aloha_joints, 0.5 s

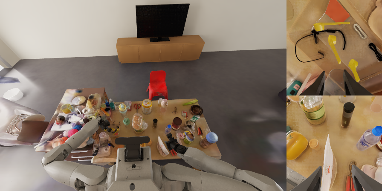R joints -46 -111 88 152 -77 -12 -20, 299 -273 304, 63 33 -71, 46 -89 0, 45. L joints 48 69 -71 -101 -23 -13 59, 531 351 150, 16 -16 -97, -69 69 -22, 28. Camera -50 -58 1395, 64 -1 -77, -3 -100 -2
[0.840, 1.207, -1.232, -1.761, -0.397, -0.227, 1.036, 0.31, -0.810, -1.931, 1.533, 2.648, -1.336, -0.205, -0.350, 0.50]

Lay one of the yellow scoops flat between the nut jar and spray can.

[0.825, 1.197, -1.239, -1.729, -0.403, -0.252, 1.001, 0.31, -0.808, -1.927, 1.534, 2.650, -1.334, -0.208, -0.353, 0.51]
